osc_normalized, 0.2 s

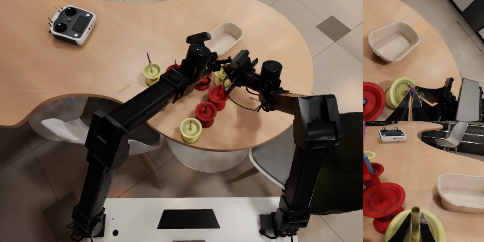R 533 -148 101, 66 70 -26, 73 -68 1, 9. L 513 -98 184, 73 -49 -48, -22 -82 52, 3. Camera -43 12 902, 41 1 -91, -1 -100 -1

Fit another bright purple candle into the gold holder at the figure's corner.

[0.000, 0.000, 0.000, 0.000, 0.000, 0.000, 1.00, 0.016, -0.054, -0.007, 0.114, -0.166, -0.112, 1.00]
